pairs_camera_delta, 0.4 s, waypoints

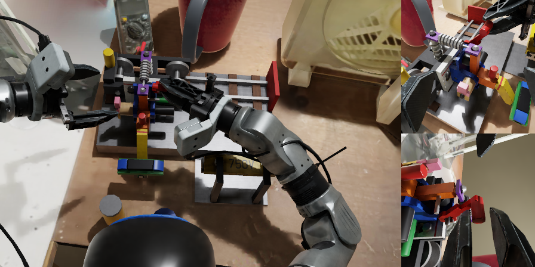R -58 -76 648, -87 -43 23, 9 -60 -79, 17. L -156 -64 622, 81 -13 57, 41 82 -39, 81. Camera 716, 9 -46 -88

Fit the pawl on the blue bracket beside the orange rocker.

R: position x=+0 y=+18 z=+5 rotation rx=-9.1 ry=-1.0 rz=-0.6 grip=-1 | L: position x=+0 y=+0 z=+0 grip=+1
